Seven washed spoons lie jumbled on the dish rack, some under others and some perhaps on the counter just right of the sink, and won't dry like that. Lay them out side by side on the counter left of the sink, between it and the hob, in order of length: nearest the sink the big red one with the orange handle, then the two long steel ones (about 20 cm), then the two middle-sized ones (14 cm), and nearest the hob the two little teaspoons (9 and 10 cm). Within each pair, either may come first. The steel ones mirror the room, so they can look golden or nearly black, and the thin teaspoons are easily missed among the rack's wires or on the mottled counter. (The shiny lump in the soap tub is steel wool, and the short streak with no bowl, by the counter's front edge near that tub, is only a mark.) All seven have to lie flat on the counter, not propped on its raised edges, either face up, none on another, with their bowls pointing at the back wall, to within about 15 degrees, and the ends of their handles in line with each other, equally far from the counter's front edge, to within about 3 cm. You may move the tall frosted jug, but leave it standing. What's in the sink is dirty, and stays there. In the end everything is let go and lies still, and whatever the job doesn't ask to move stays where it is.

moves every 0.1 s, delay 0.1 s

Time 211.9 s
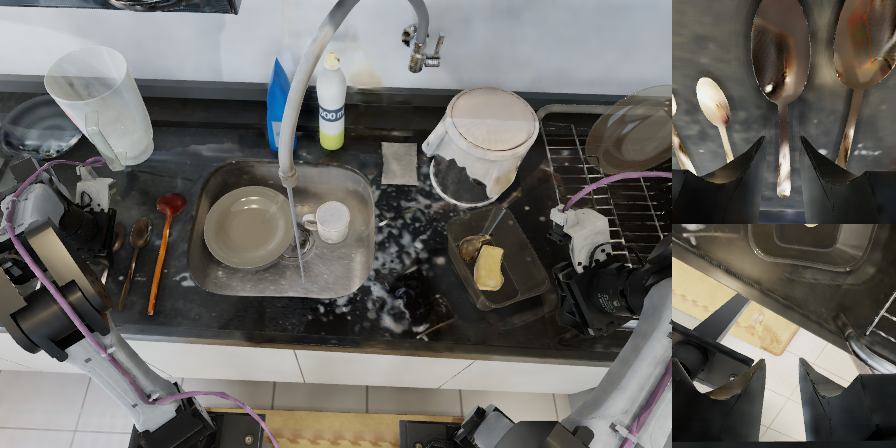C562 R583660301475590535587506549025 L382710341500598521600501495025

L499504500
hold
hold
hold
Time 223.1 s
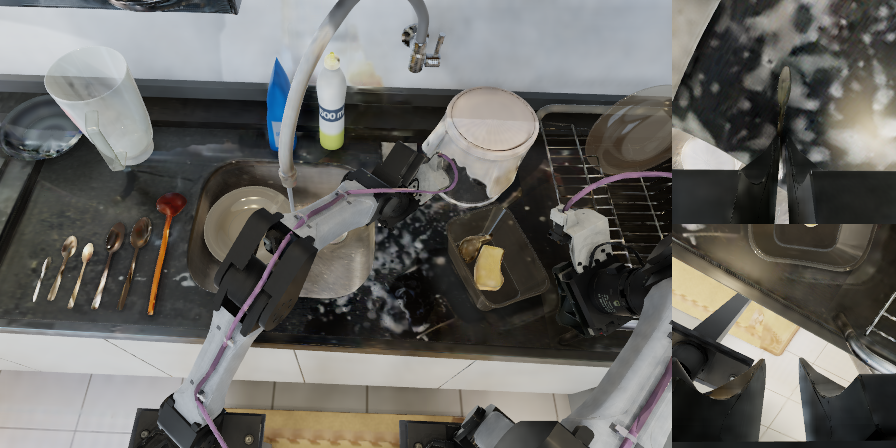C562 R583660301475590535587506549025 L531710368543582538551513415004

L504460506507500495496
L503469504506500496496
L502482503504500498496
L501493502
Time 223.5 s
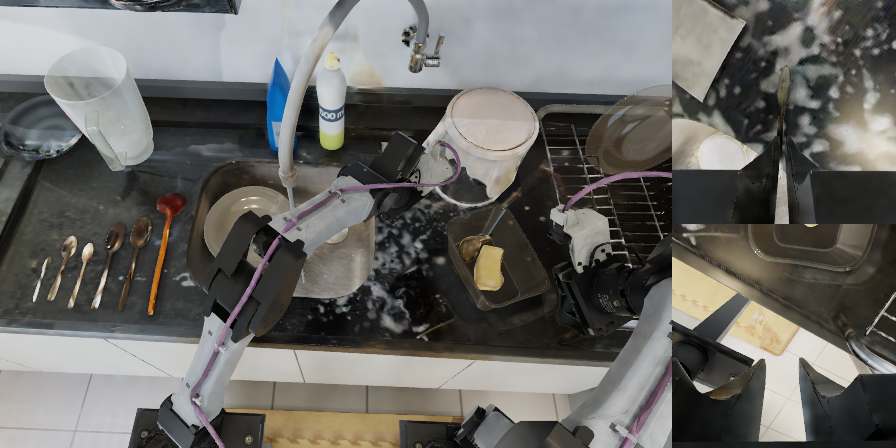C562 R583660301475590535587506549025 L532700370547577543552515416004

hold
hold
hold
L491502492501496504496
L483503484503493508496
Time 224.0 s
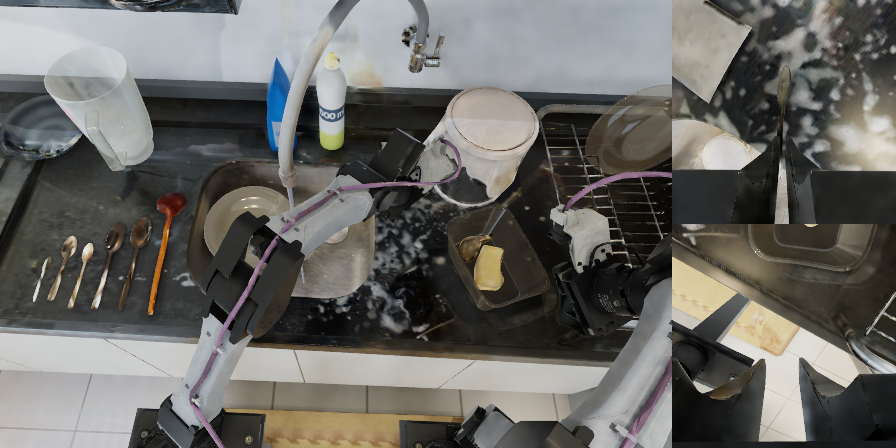C562 R583660301475590535587506549025 L531700370547577544552516416004

L472502477505490511496
L471499474506488512496
L469498473506487512496
L466499475507486512496
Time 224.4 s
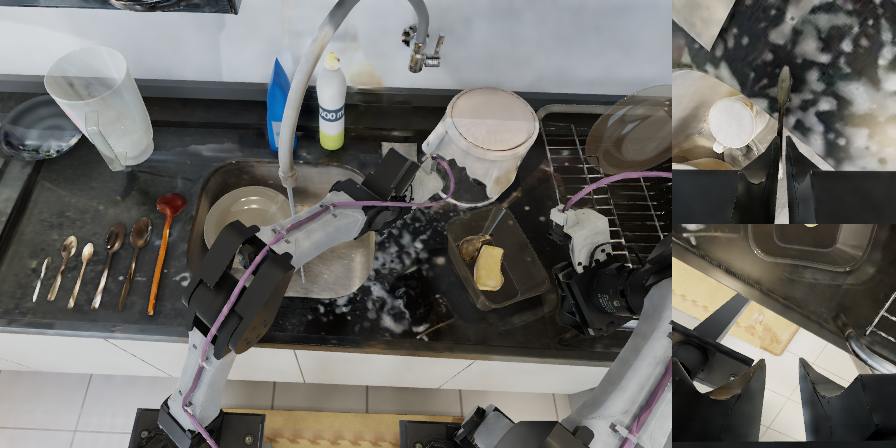C562 R583660301475590535587506549025 L521701362532579552556528422004

L465501477506486511496
L463502477506487510496
L462502478506488509496
L463501479506489508496
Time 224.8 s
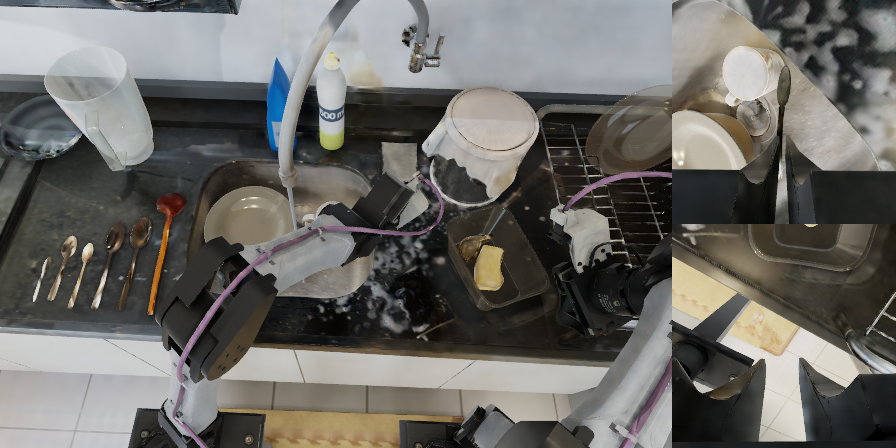C562 R583660301475590535587506549025 L509701354517578560561539431004

L463501480506491507496
L462501480505492506496
L462502480504492505496
L461502482504493504496
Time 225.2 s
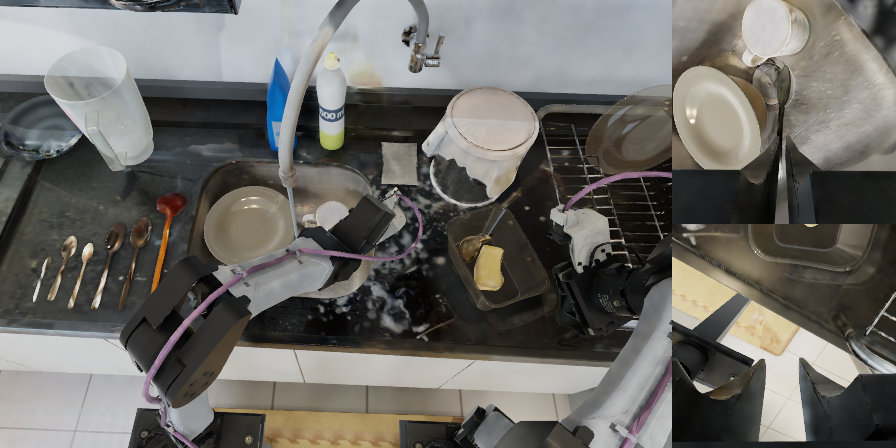C562 R583660301475590535587506549025 L496701347508576565562547437004

L460503482504493504496
L459504483504493504496
L457504485504493504496
L455503485503494504496
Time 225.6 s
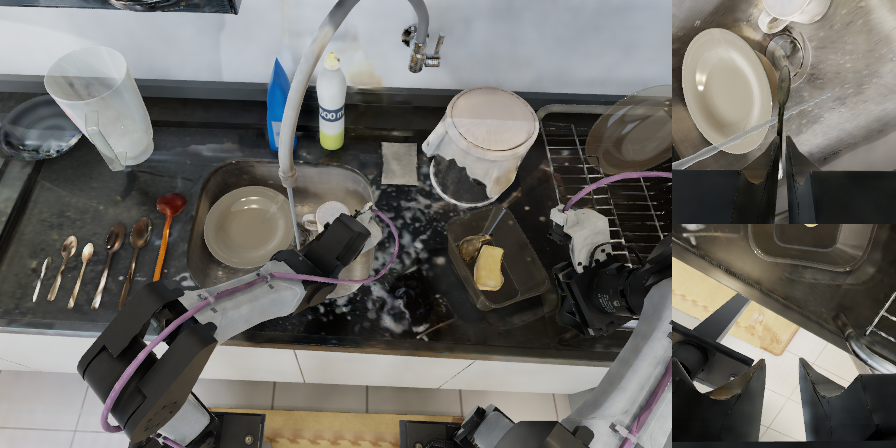C562 R583660301475590535587506549025 L485701341504572569565551444004

L456503486502495504496
L457503487502496504496
L457504487502496504496
L458505487501496504496
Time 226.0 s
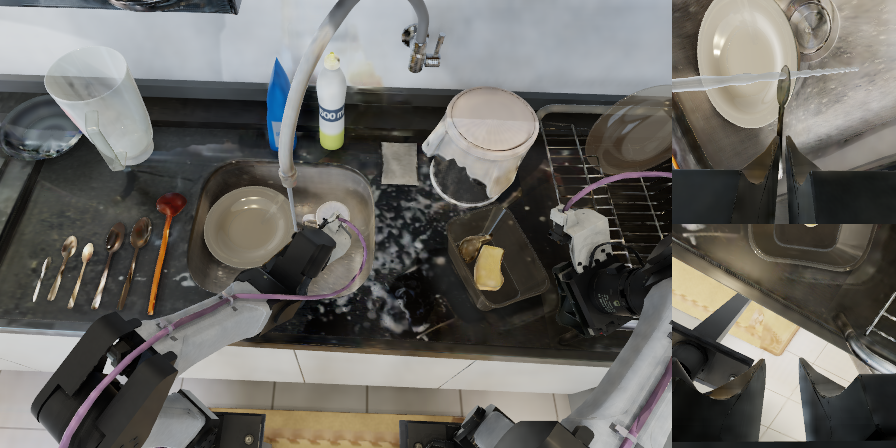C562 R583660301475590535587505549025 L470701337499569573568554450004

L459505487500496503496
L460505488499497502496
L461505488499498501496
L463506489498499501496
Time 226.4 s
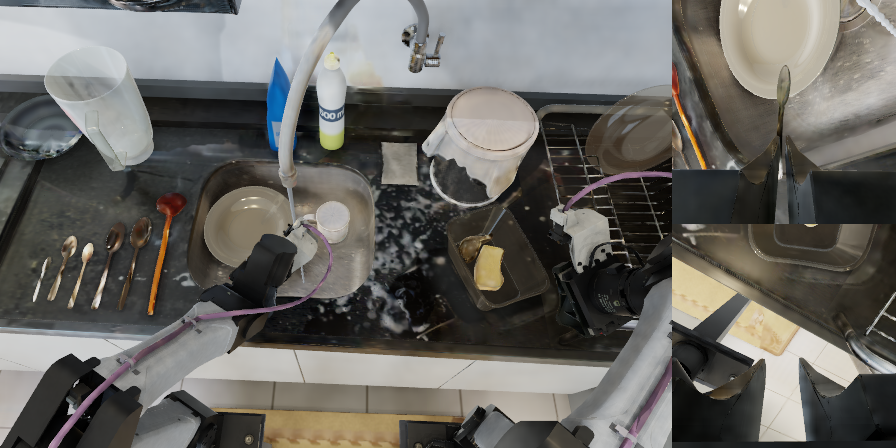C562 R583660301475590535587505549025 L455700334491566575570557457004

L464506489497499500496
L465507490497499499496
L465507490497500499496
L466508490496501498496
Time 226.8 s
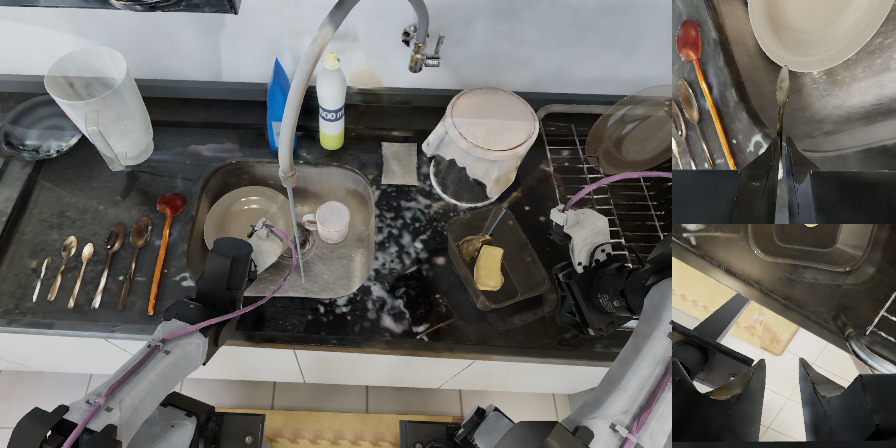C562 R583660301475590535587505549025 L440699332486565575573558464004

L467508491496501498496
L468507492495501497496
L469508492495502496496
L470508493495502495496
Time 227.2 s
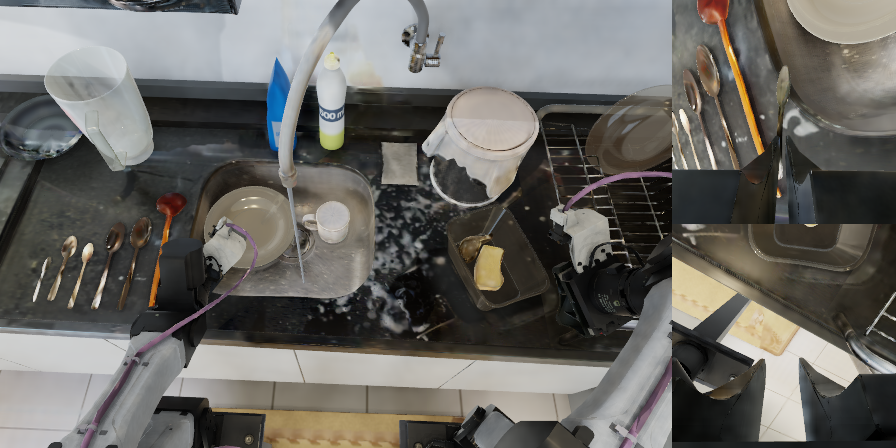C562 R583660301475590535587505549025 L425699330481566573577556469004

L471506496496502495496
L471504498497502494496
L470502501497502494496
L469499505498502493496
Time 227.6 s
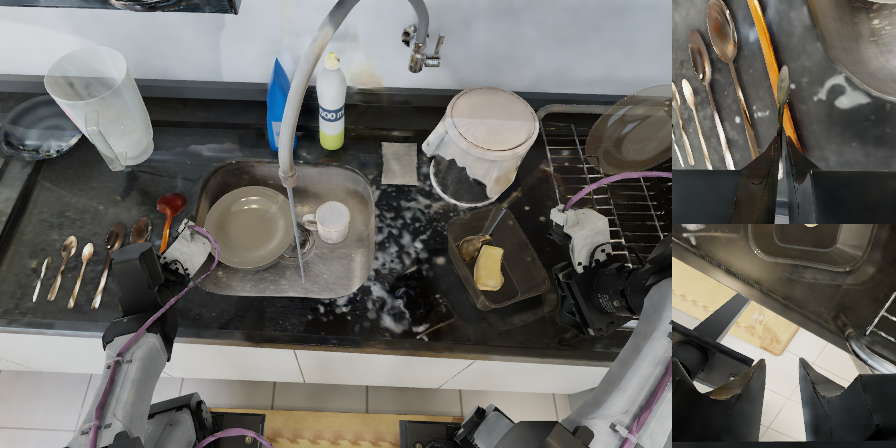C562 R583660301475590535587505549025 L412700326478569569581553473004

L469496507499502493496
L468497507500502493496
L467497507500502493496
L466498507500502493496
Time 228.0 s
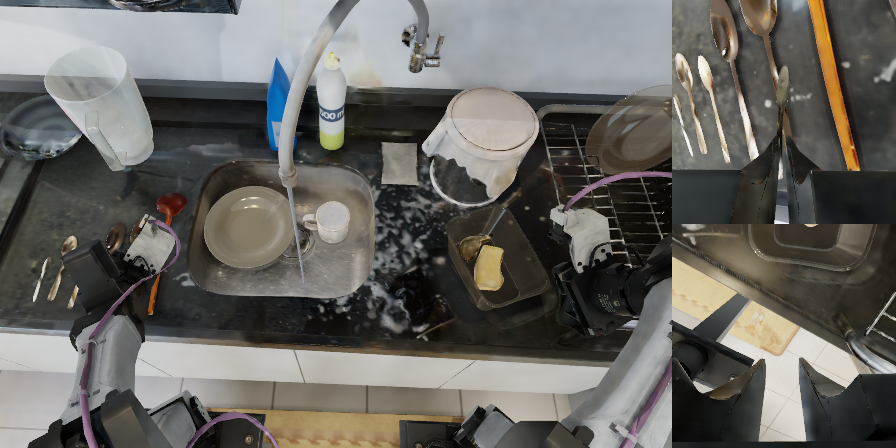C562 R583660301475590535587505549025 L398700326478571567584549477004

L466497507500501493496
L465497508501501492496
L464498508501500492496
L463499507502500492496
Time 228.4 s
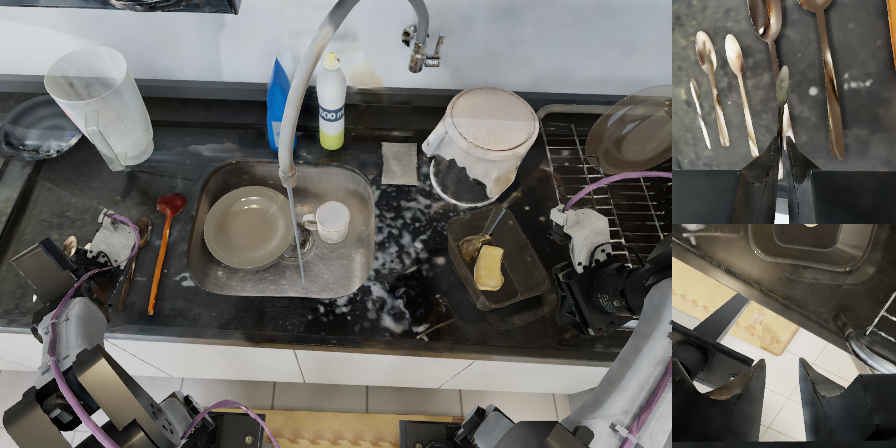C562 R583660301475590535587505549025 L385698326478573565588544481004

L463499507502499492496
L463499507502499492496
L462499507502499492496
L461500507502499491496
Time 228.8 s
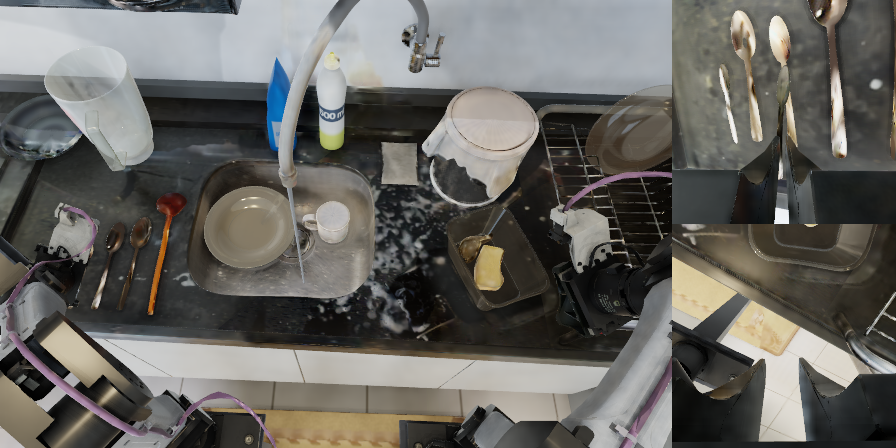C562 R583660301475590535587505549025 L371697326478574563591539486004

L461501506502498491496
L461502507502498492496
L461503506502498491496
L461505506502498491496
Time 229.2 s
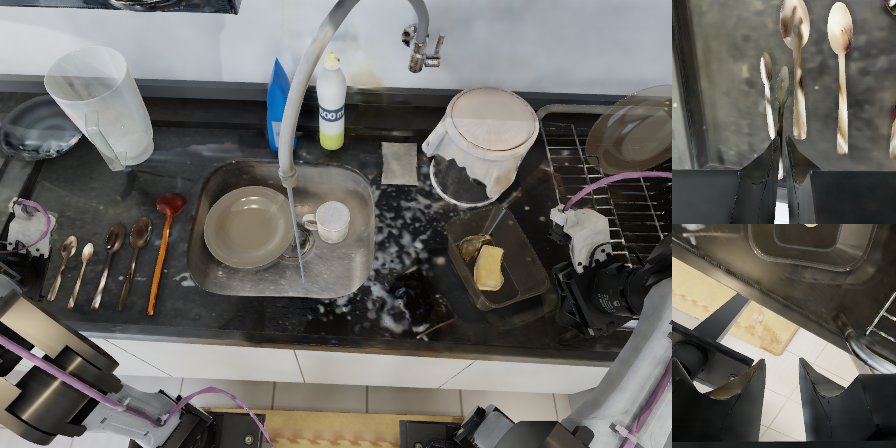C562 R583660301475590535587505549025 L359696326479576562594534490004

L460507505503497491496
L462510505503497490496
L475510505503499491496
L484518506502500491496
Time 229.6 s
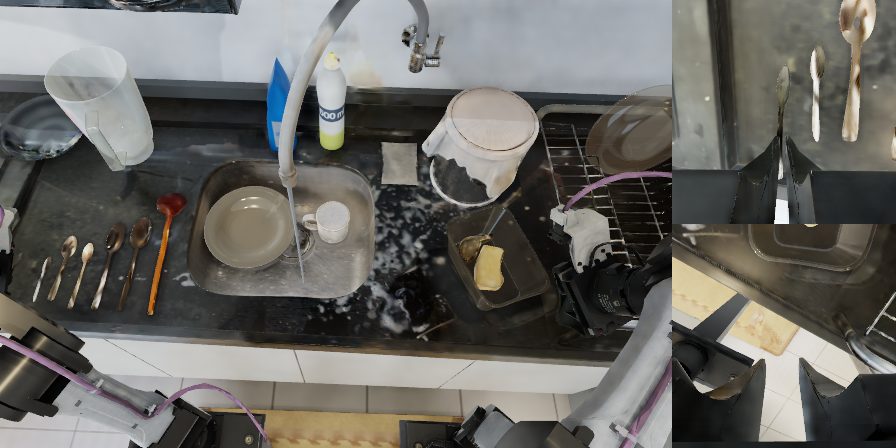C562 R583660301475590535587505549025 L344697326480577560596528496004

L490523506501500490496
L491527506501500489496
L494524504501500491496
L498521504502500492496
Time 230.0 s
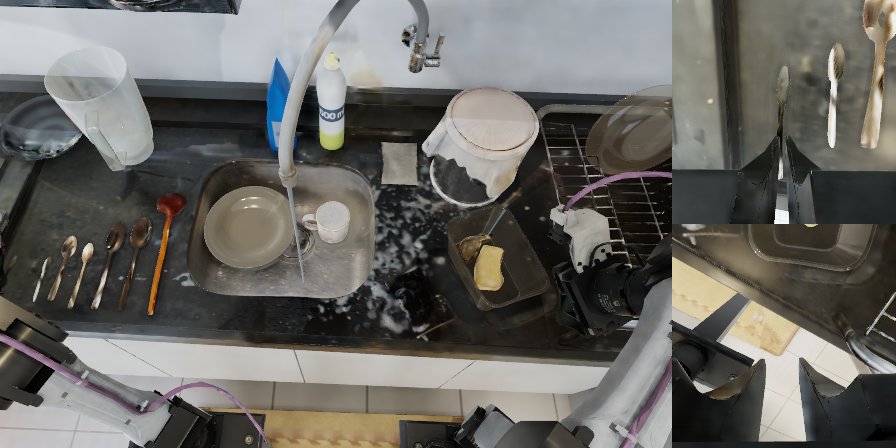C562 R583660301475590535587505549025 L341702326484579559597522496004

L501518505502500493496
L501518505502500492496
L501520505501501492496
L501518505502501493496
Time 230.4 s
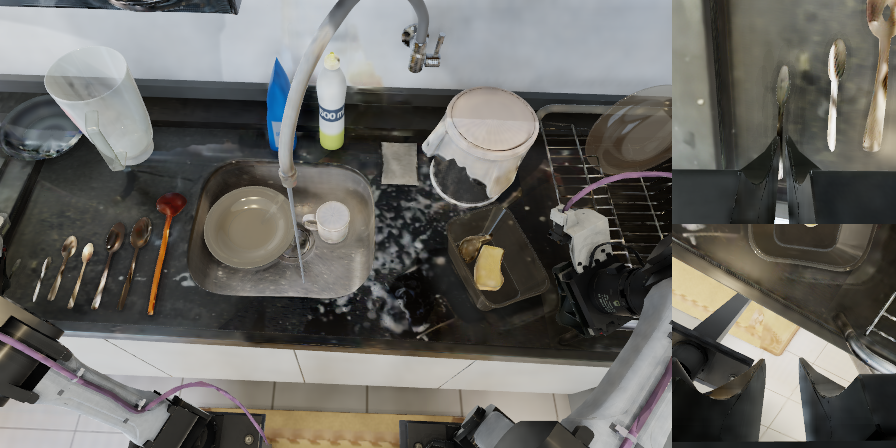C562 R583660301475590535587505549025 L341704326486580558598520496004

L502518504502500493496
L502518504502500493496
L502519504502500493496
L502518504502500493496
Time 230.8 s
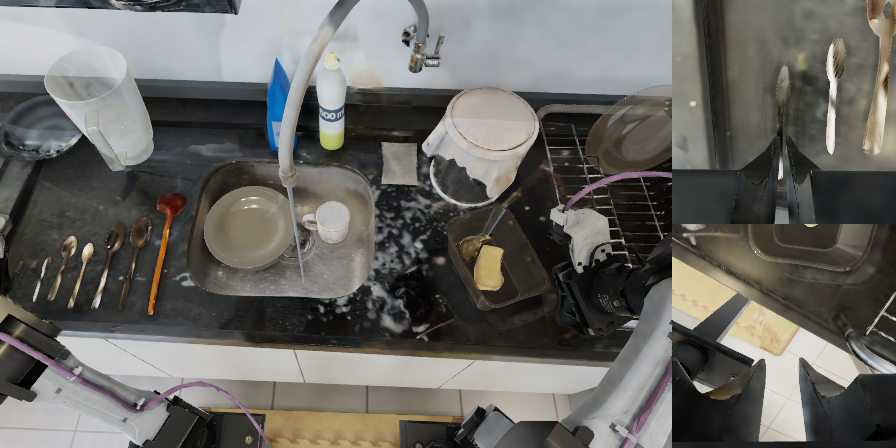C562 R583660301475590535587505549025 L342706326487581557598519496004

L502515504502500494496
L501513504502500494521
L501513504502500494521
L501513504502500494516
